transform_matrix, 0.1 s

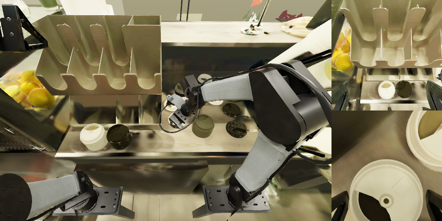R 331 -74 25, 25 32 -91, 80 -60 0, 98. L 206 290 433, 78 0 -62, 1 -100 1, 98. Camera -74 -3 548, 66 -2 -75, -1 -100 1
right matrix: 0.551 0.797 0.247 0.331 0.729 -0.604 0.321 -0.074 0.405 0.003 -0.914 0.025; gripper: 0.098
left matrix: 0.625 0.012 0.781 0.206 0.013 -1.000 0.005 0.290 0.781 0.007 -0.625 0.433; gripper: 0.098

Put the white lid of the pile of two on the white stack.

right matrix: 0.558 0.793 0.244 0.330 0.727 -0.609 0.318 -0.075 0.401 0.000 -0.916 0.023
left matrix: 0.603 0.002 0.797 0.206 -0.001 -1.000 0.003 0.289 0.797 -0.002 -0.603 0.438
